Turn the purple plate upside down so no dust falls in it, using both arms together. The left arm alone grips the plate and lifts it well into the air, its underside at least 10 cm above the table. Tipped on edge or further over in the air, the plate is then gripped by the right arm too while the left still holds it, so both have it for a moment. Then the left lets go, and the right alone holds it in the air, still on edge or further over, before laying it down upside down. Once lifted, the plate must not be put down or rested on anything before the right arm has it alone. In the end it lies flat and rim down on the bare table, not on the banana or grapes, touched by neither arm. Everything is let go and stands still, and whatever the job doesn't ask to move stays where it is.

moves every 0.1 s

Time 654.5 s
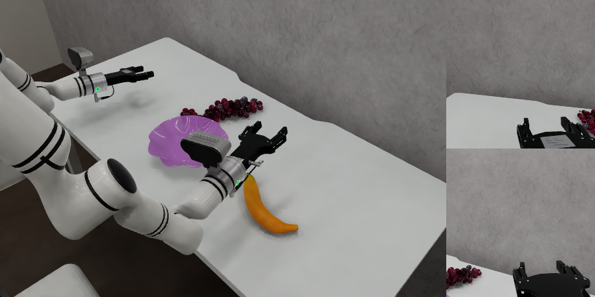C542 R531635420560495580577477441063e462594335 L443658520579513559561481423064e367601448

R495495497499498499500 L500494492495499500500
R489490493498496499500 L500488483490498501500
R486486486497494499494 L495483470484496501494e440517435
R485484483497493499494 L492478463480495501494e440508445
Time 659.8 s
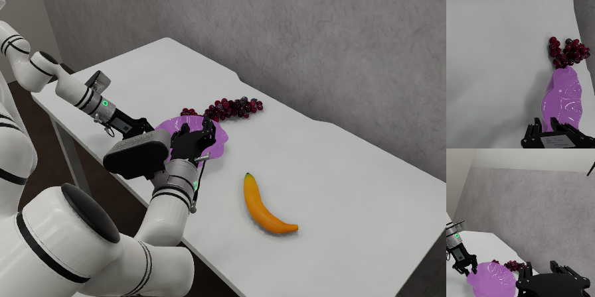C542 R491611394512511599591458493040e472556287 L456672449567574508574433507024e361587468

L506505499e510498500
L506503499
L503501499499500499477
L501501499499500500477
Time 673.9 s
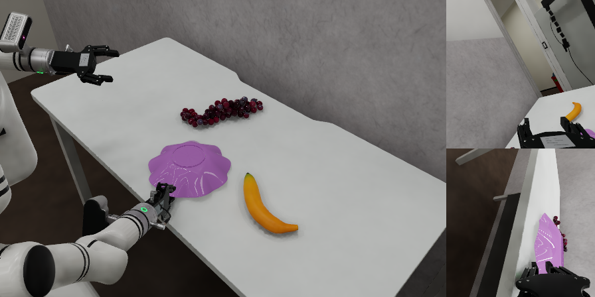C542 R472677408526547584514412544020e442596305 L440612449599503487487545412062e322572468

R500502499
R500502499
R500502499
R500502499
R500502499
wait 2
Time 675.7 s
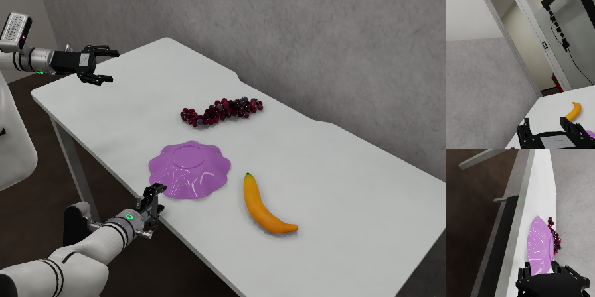C542 R467667396526547585515412544048e438588292 L440612449599503487487545412062e322572468

R495462473499501500520
R497467481499500499512
R497475485
R499487492
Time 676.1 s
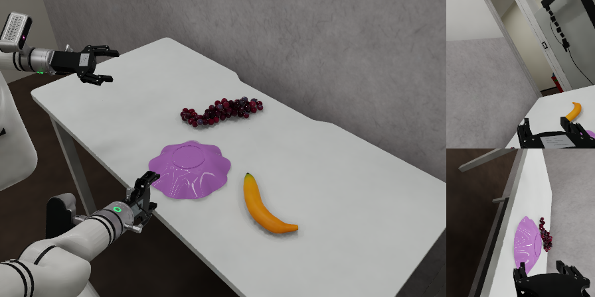C542 R466655391526547584514412545063e435580282 L440612449599503487487545412062e322572468

R500497495
R501501497
hold
hold
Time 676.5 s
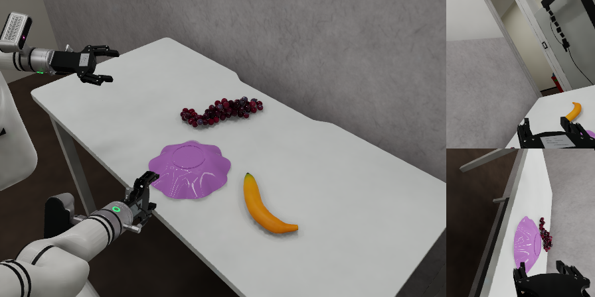C542 R466654390526547584514412545063e435579281 L440612449599503487487545412062e322572468

hold
hold
hold
hold
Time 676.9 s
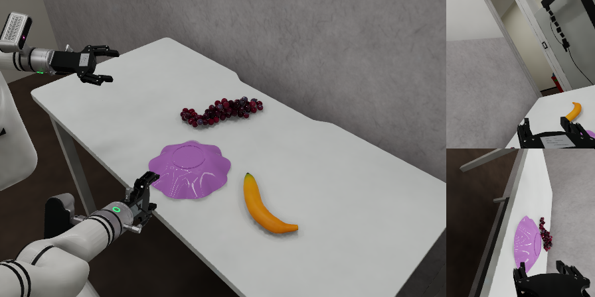C542 R466654390526547584514412545063e434579281 L440612449599503487487545412062e322572468

hold
hold
hold
hold
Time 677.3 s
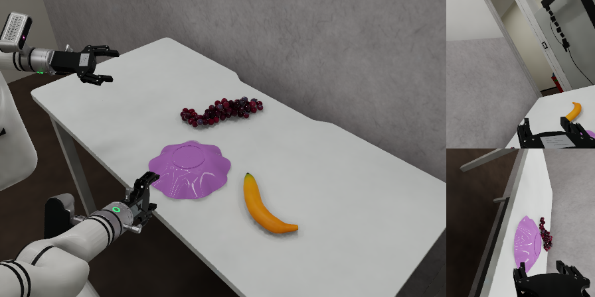C542 R466654389526547584514412545063e434579281 L440612449599503487487545412062e322572468

hold
hold
hold
hold
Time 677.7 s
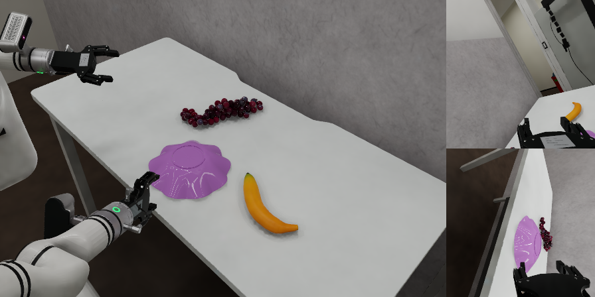C542 R466654389526547584514412545063e434579281 L440612449599503487487545412062e322572468

done
